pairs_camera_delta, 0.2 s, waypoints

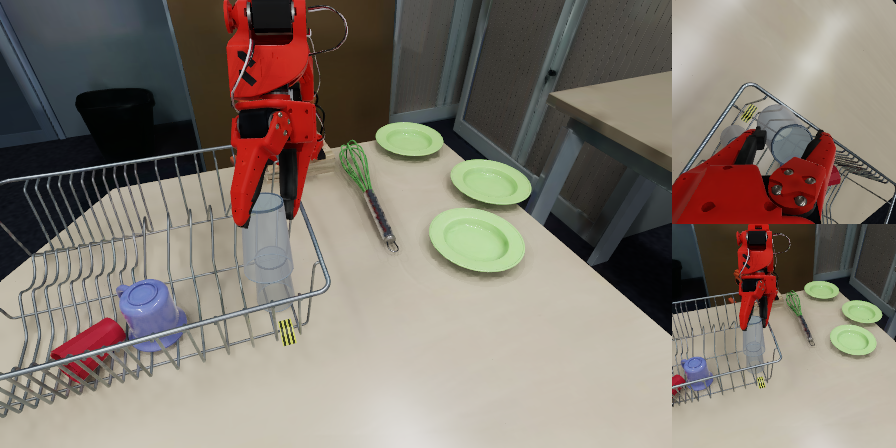R -56 -11 334, 3 98 22, -55 20 -81, 40. Camera 382, 1 -75 -66

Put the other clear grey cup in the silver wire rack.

position x=-34 y=+14 z=+12 rotation rx=+2.2 ry=+3.0 rz=+3.0 grip=-40
